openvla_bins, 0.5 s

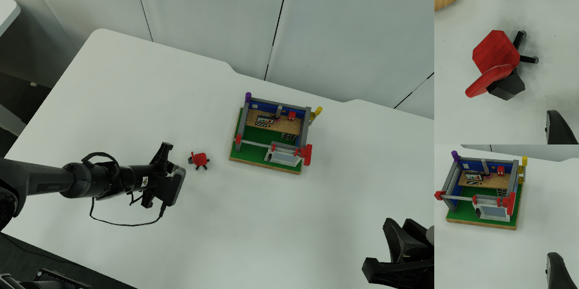R 254 117 383, 0 -44 90, 100 5 2, 22. L -112 77 728, 45 3 89, -35 93 14, 29. Camera 733, 0 -40 -92

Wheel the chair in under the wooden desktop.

128 128 128 128 128 128 56 133 115 132 94 167 79 76
